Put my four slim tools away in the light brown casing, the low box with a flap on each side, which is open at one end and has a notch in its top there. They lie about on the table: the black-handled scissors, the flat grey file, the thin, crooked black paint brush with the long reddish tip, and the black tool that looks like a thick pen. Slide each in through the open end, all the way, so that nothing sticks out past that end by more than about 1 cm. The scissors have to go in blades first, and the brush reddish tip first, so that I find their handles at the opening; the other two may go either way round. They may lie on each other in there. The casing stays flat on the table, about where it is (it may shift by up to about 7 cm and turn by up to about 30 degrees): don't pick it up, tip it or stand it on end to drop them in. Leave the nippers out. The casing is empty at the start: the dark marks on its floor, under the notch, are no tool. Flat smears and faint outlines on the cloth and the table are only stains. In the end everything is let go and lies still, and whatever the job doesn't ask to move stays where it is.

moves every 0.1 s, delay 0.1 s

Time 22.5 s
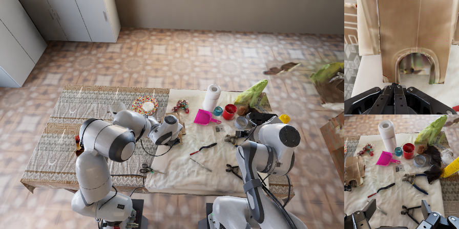C557 R598713362502588547600502493089e574667214 L502805384500600499600500509000e445655326

hold
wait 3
L500488494
L500476487
L495462479
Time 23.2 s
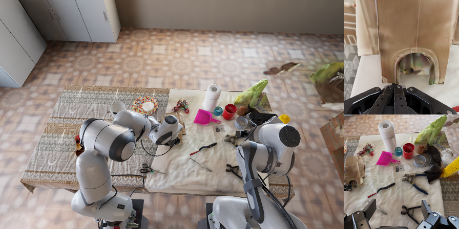C557 R598713362502588547600502493089e574667214 L503804384501600499600499509000e445653324

L487451472
L469456473501501502540
L453465477502501503540
L442474481502500503540
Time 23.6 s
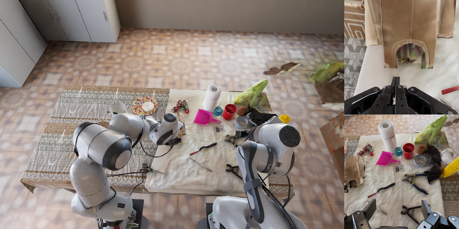C557 R598713362502588547600502493089e574667214 L500793380502600499600498508012e443648316

L452484484501500502540
L453487486501500502540
L453488486501500502540
L449487487501500502540
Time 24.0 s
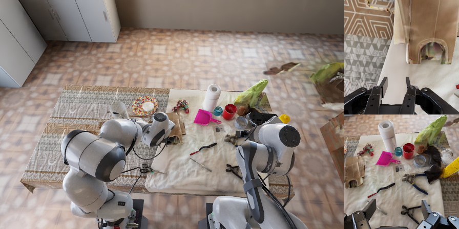C557 R598713362502588547600502493089e574667214 L487790378502600499600499508049e440644306

L457488489501500502539
L455487489502500502530
L454486488501500502521
L449485488501500502512
